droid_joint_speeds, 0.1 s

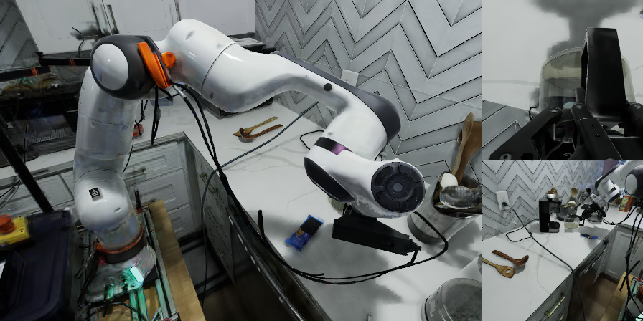R joints 5 21 -50 -106 67 108 -117, 593 -283 115, 52 46 -72, -68 74 -2, 29. Camera 121 -558 579, 36 73 -58, 89 -45 -2

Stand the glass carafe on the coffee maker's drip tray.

[-0.01, 0.01, 0.01, 0.00, -0.01, -0.03, -0.02, 1.00]
